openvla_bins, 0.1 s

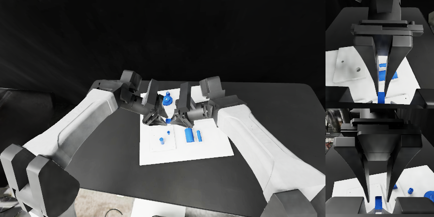R 41 53 546, -84 17 51, 15 -83 53, 9. L 8 48 546, 89 33 31, -13 84 -53, 31. Camera 598, -12 -54 -83

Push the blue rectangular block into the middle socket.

128 128 128 128 128 128 0 128 128 128 128 128 128 110
